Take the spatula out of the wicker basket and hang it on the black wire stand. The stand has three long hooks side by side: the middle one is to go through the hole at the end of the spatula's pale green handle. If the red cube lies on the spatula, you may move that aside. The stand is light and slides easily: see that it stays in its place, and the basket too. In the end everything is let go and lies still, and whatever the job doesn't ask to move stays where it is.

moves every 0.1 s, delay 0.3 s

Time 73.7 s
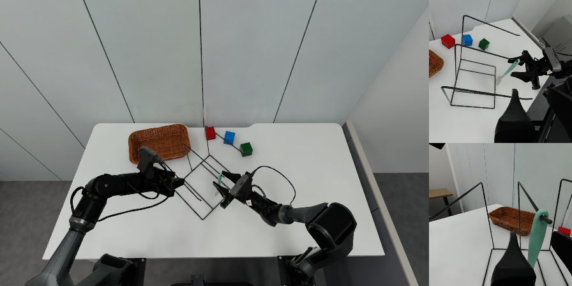C557 R507711344420511560560503580050 L475677329572559538566460437043

hold
hold
R507499494
R514498489
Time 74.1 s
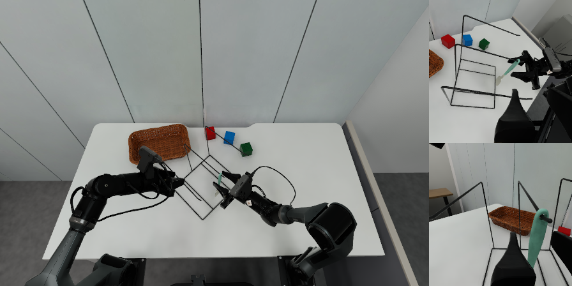C557 R507711344421511560560503580050 L475677329572559538566460437043

R522495483
R527493480
R525493481
R521494483501500502500
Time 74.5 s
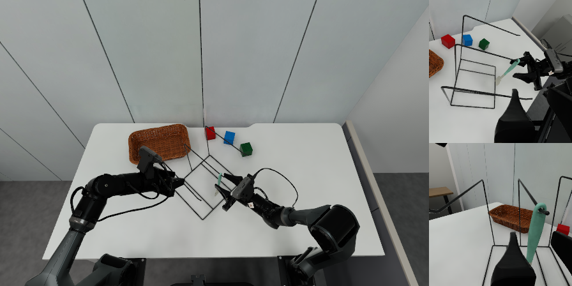C557 R511711341421512560560503580050 L475677329572559538566460437043

R512495490
R505496495
R501496499
R501497500
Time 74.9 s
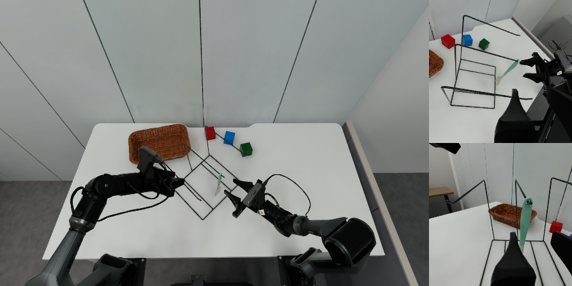C557 R518710335421512560560502580050 L475677329572559538566460437043

R501497500
R501497500
R501497500
hold
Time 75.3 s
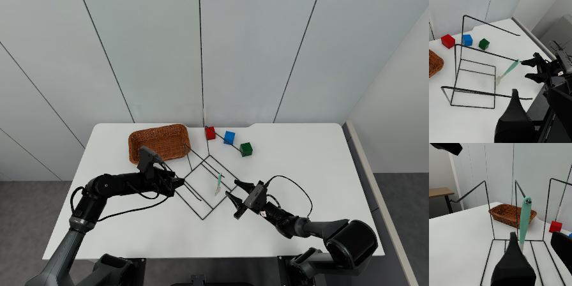C557 R518710335421511560560502580050 L475677329572559538566460437043

hold
hold
hold
hold
